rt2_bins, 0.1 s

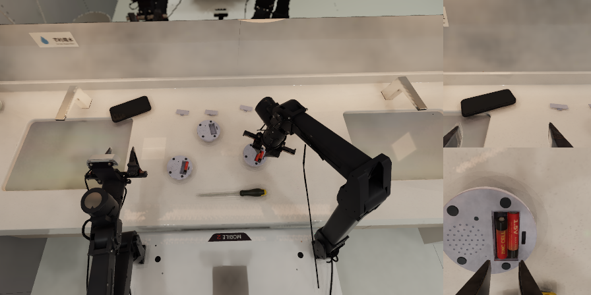R 298 -123 78, 3 14 -99, -38 -91 -14, 20. L 258 311 191, 100 -1 -2, -1 -100 4, 64. Camera -80 21 826, 48 -1 -88, -2 -100 -1

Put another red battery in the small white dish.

0 133 128 124 128 128 127 193 128 128 128 128 128 128 70
